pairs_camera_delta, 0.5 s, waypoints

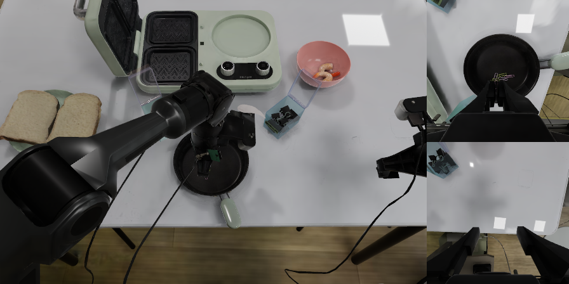R 346 44 587, 6 26 96, 99 -11 -3, 70. L -15 19 698, -3 41 91, -6 91 -41, 3. Camera 680, 0 -47 -88

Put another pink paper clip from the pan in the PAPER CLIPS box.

R: position x=+0 y=+0 z=+0 | L: position x=-72 y=-77 z=-12 rotation rx=+14.4 ry=-13.9 rz=-21.3 grip=-3
